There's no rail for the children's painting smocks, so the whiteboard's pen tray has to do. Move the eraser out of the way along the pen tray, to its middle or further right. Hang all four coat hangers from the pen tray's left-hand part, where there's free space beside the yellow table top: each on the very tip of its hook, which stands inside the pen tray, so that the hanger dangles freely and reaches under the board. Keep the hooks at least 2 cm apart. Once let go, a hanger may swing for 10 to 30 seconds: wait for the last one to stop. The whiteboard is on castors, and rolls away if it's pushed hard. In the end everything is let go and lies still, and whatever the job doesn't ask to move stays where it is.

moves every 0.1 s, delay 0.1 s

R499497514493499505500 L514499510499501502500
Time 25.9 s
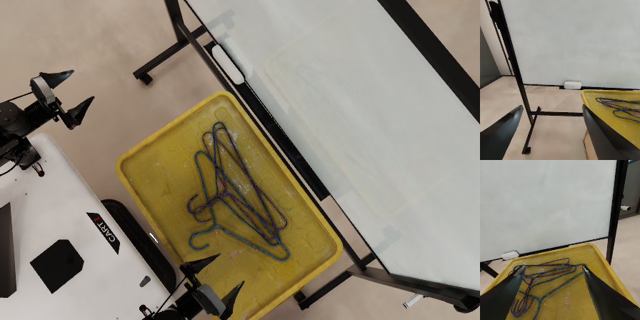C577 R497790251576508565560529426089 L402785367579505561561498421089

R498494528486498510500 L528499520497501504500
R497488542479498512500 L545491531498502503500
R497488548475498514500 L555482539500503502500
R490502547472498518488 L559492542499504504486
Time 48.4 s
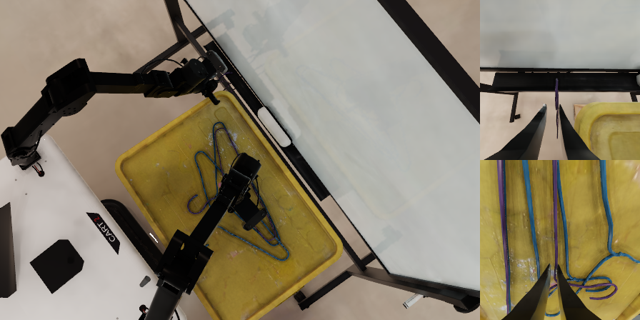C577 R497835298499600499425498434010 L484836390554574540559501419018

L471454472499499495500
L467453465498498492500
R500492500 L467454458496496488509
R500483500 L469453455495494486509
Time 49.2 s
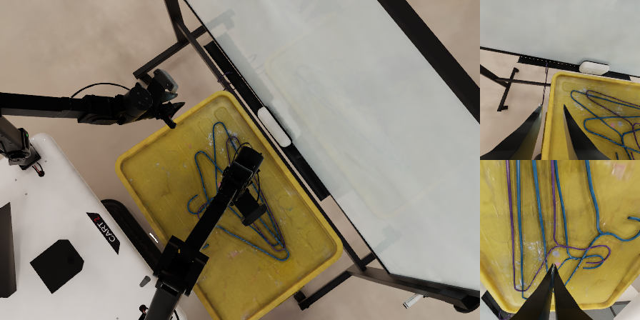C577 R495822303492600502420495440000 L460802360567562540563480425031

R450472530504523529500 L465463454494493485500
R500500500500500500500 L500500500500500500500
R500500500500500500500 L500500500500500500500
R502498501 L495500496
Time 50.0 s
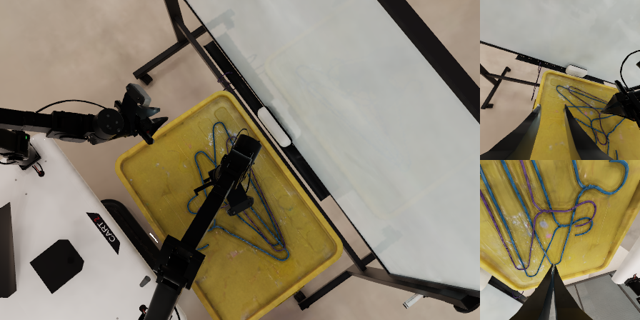C577 R486815310476597509414483453000 L453791348574554540562468429034

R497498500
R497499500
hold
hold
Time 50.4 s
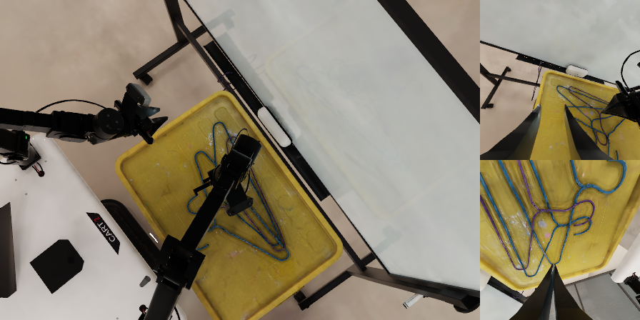C577 R486815310475596509413482453000 L453791348574554540562468429034

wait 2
R515502492499500497514
R530505485498501494511
R552508474496501490521
R565510468495501487513
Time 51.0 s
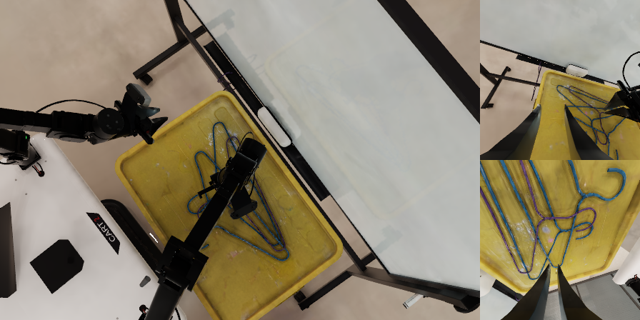C577 R491816307477597507412483455014 L452792348574555540562468429034

R568511466495501486510
R565511467495501486500
R553509474496500488500
R542507480497499491500
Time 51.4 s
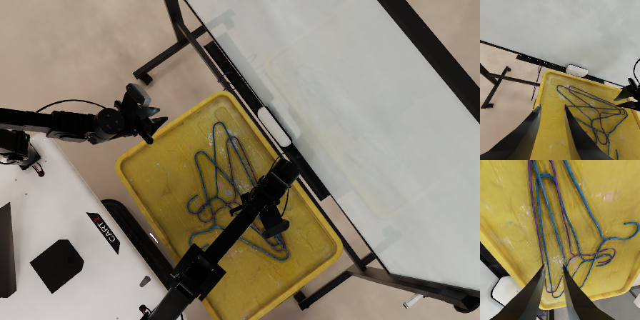C577 R515820294492600502409493459026 L452792348574555540562468429034

R524504491498498494500
R511501497499498497500
R504500501
R503500500
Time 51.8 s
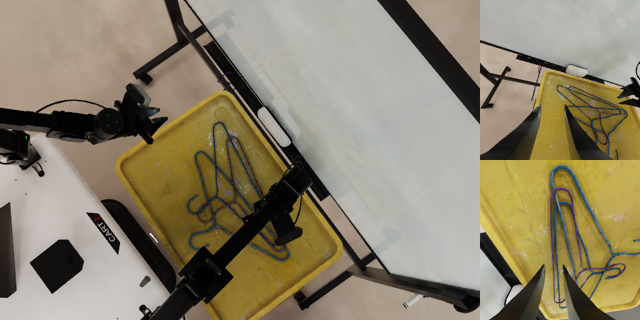C577 R522821290497600500409497459026 L452792348574555540562468429034

R503500500
R503500500
R502500500
R502500499
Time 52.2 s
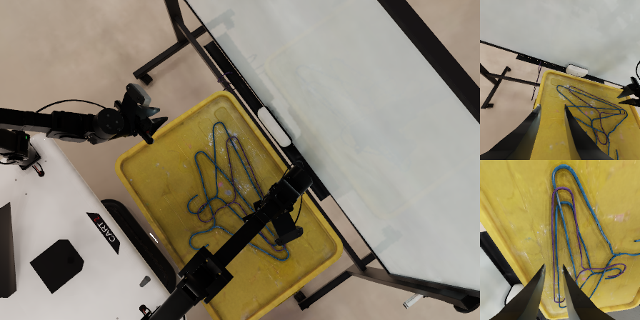C577 R522821290497600500409497458026 L452792348574555540562468429034

hold
hold
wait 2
R502510500
R503519500500501499500
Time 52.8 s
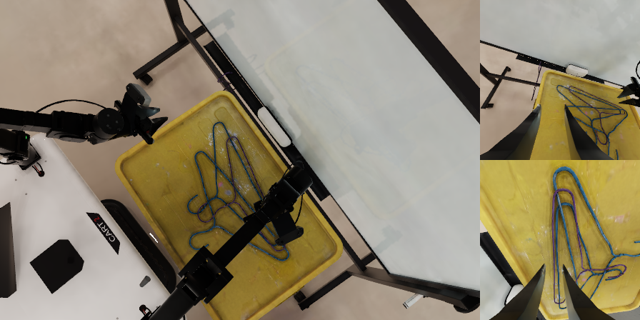C577 R523822290498600499409498458026 L452792348574555540562468429034

R503529500
R504532500
R503526501
R502520501
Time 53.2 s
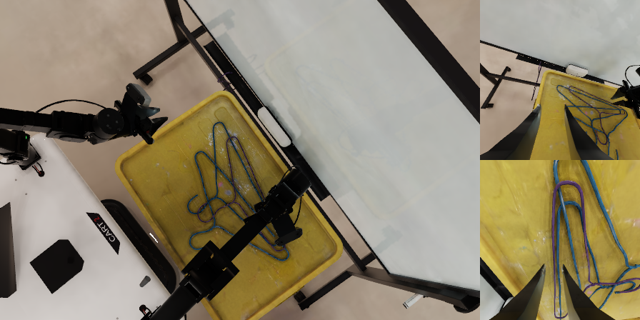C577 R523831290498600499409498458026 L452792348574555540562468429034

R501512500
R500508500
R500504500
hold
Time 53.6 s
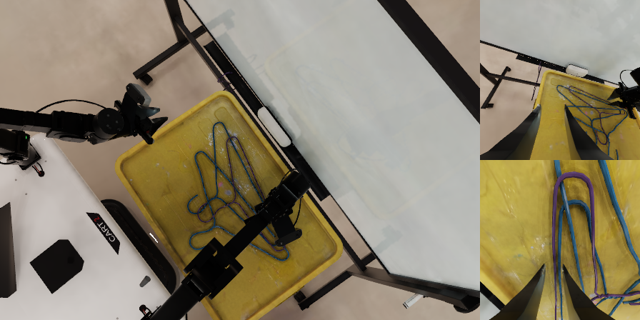C577 R524836290499600499409498458026 L452792348574555540562468429034

hold
hold
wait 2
R500500499500500500474
R500500499500500500474
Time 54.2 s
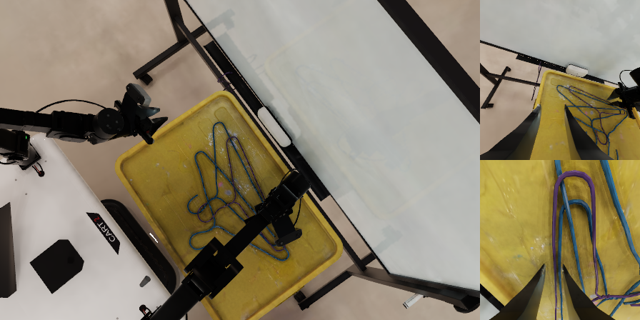C577 R524836290498600499409498458020 L452792348574555540562468429034

R499500500499500500487
hold
hold
hold
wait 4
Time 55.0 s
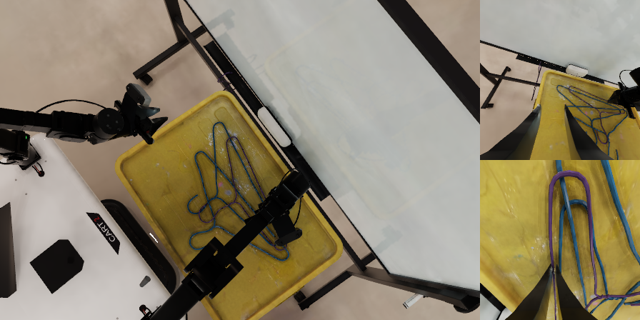C577 R524836290499600499409499458006 L452792348574555540562468429034

R500492499 L496488490499499496500
R500483499 L492477481497498493500
R489467507502504505496 L487466470495497489500
R478454515505509510496 L483462465494495487500
R460459526508517519496 L483469468494495487500
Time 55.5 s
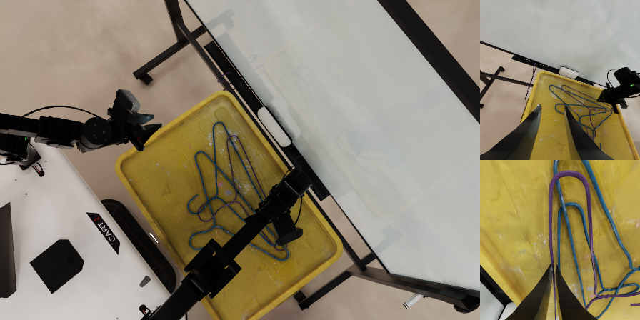C577 R523830291497600498408496461006 L449782339579548538559458430034

R448473531509522525496 L485478475495495489500
R442483533509525529496 L491490489497496495500
R442485536508526530496 L496498499499496499500
R445483537509526529496 L498501502
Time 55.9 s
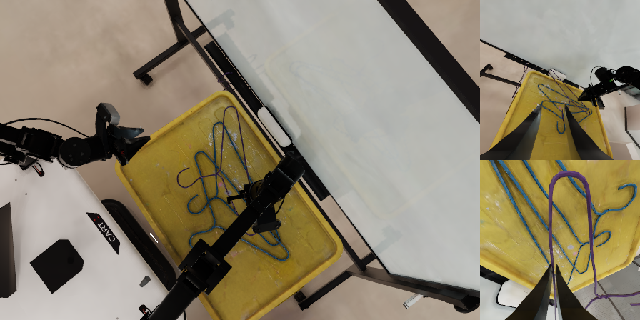C577 R506819302472595512405474484006 L445775330583541538555448435034

R446483536509526529496 L499499502
R456483531508522524496 L499499502
R466482528508518519496
R482486518506511511496
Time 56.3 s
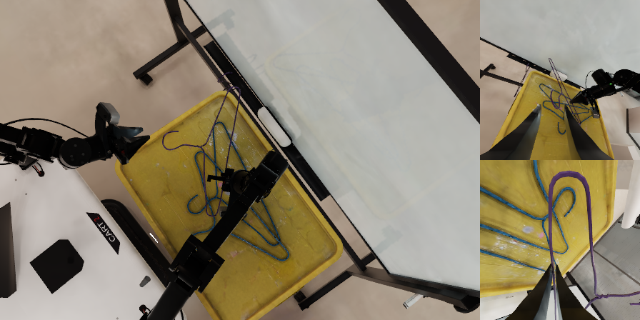C577 R489816313451582529415447507006 L445775331582541539556448436034

R492489510505505506496
R497491505504502504496
R497492504504501504496
R497492504504501503496
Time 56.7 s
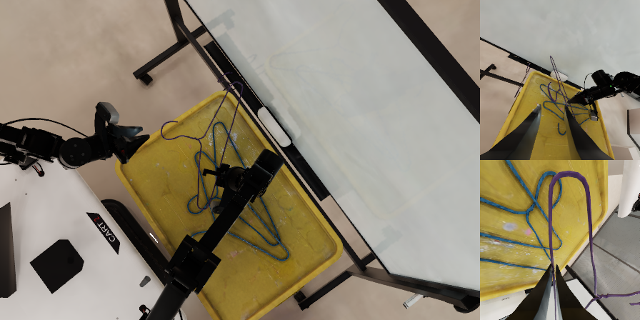C577 R486815316450580533418443511006 L445775331582541540557448436034

R497492504503501503496
R498494503502501502496
R499496502
R499498501
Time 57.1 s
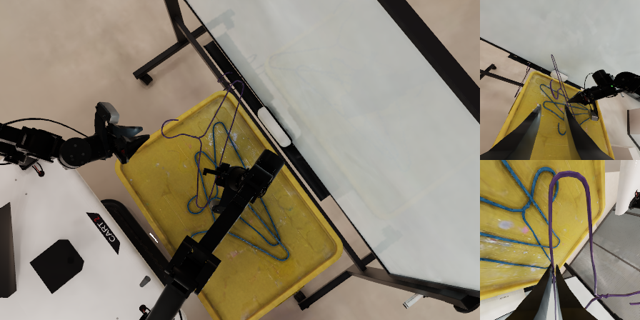C577 R486814316448578536420441511006 L445775331582541540557448436034

hold
hold
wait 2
L505503501494498497500
L509507502489495494500
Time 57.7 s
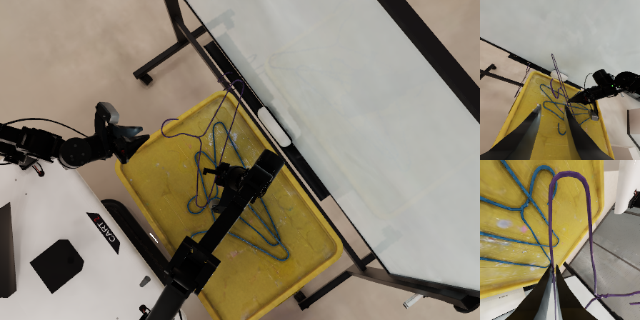C577 R486813317448577536420441511006 L445775331582541540557448437034

L516511503481492490496
L520515504475490487500
L520515505480493489492
L519512505486496492494
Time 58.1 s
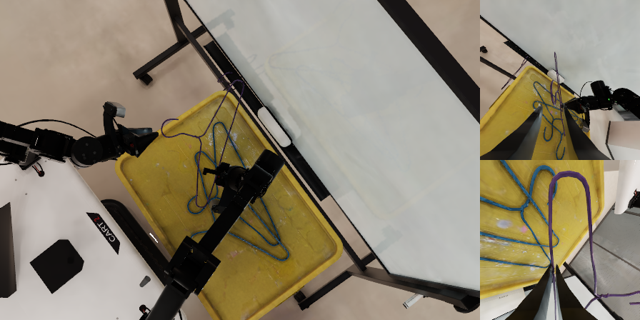C577 R486813317448577536420441511006 L451779333582541540556430456030

L515507504493499495494
L511504502497500498500
L507500500
L503499499
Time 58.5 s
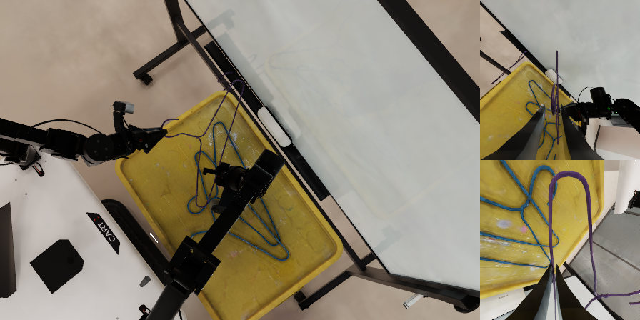C577 R486813317448577536420441511006 L455782334582540540555425464023

L502499499499502499478
L502499499499502499478
L501499499499501499491
L501499498
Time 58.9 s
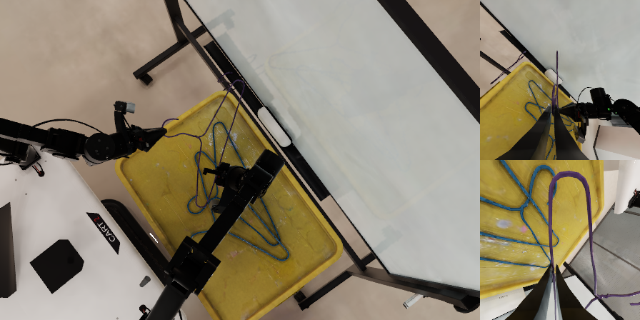C577 R486813317448577537420441511006 L456782335582540540555424464005

L501499498
L501499498
L501499498
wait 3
R500500499500499500516
R500500499500499500516
R500500500500500500512
L499501503
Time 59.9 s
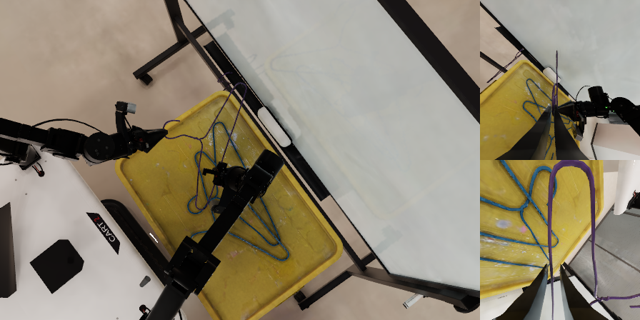C577 R485813317448577536420441510019 L456782334584540538553423464005

L498501503
L498501503
L499501503
hold
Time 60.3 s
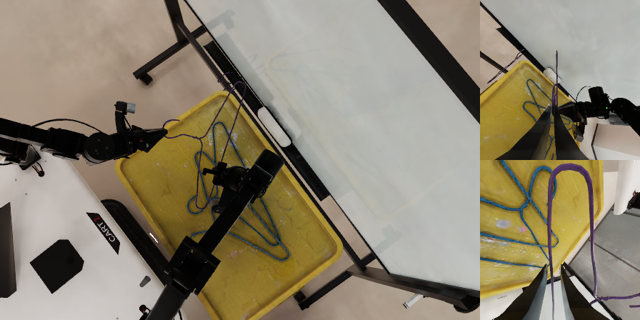C577 R485813317448577536420441510020 L456782334583540538553423464005

hold
R506491496
R512483491
R518480477500491495500 L494497514501504506497
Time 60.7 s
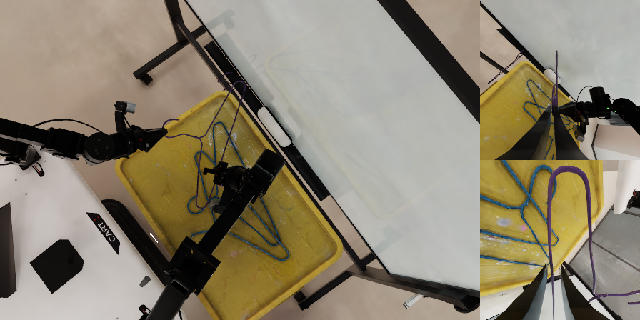C577 R487811316448577537420441511020 L456782334583540539553423464005

R519482465500483491500 L489494528503508513497
R514494456499474485500 L483490544505513521497
R510505454499469482500 L480489550506517527497
R507510456499466480500 L477494553506520531497
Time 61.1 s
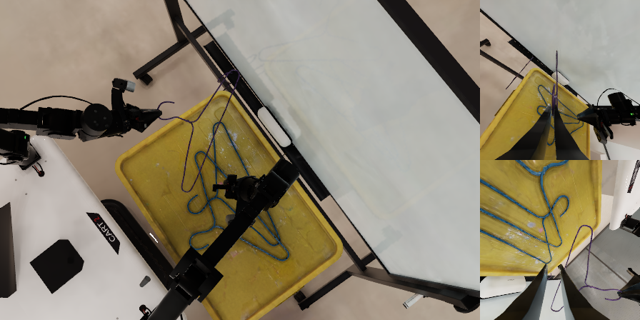C577 R494806305451583528413451493020 L452778348578552535563435457005

R507512458499466480500 L476499551505521532497
R506515462500466480500 L477515546505522532496
R506518467500466480500 L478526542505522532497
R504521472500466479506 L484545531504520529497
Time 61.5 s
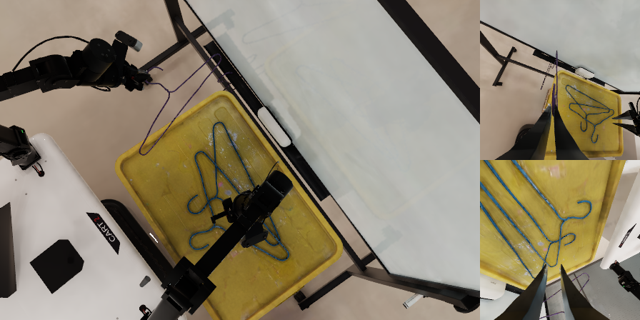C577 R495810290464593510415471457020 L444778371559577526572465440005

R501523476501466479506 L489558524503518525497
R500524480501467480506 L498565515503515519497
R502524482501468480500 L505566512505513514497
R503520486500473482500 L520561515508509506496
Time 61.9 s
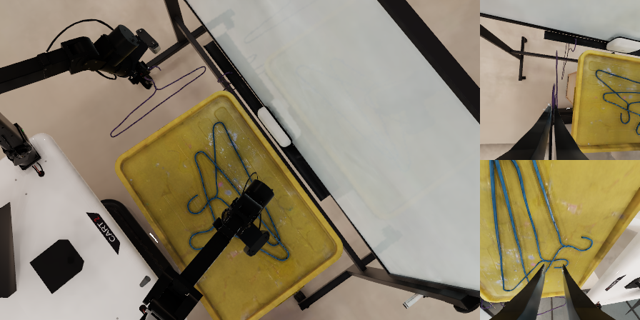C577 R493818280483599501434490425027 L440801380537591520565490425005

R503515490500478485500 L534555518510507500496
R505508495500488491500 L550542520511504492497
R505504498499494495500 L558533521512503486497
R505502498499498497500 L564524522513501482496
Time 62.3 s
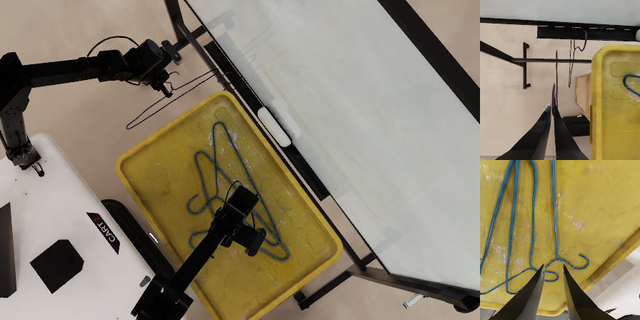C577 R492822277496600500452498412028 L452823387538588528560499420005

R504502497498499497500 L568519523514501480496
R503502497498499498500 L560512522511500484496
R503501497498499498500 L550508521507500489497
R502501498 L535502516503500494496
